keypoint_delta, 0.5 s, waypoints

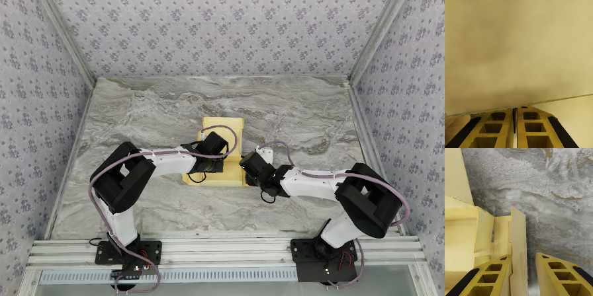R 118 909 447, -10 81 58, 99 14 -4, 23. L -30 927 492, 21 88 43, 98 -18 -11, 0. Camera 942, 0 86 52, 100 0 0

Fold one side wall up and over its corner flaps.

R492494501549507501504495502 L499502498506501494498503495
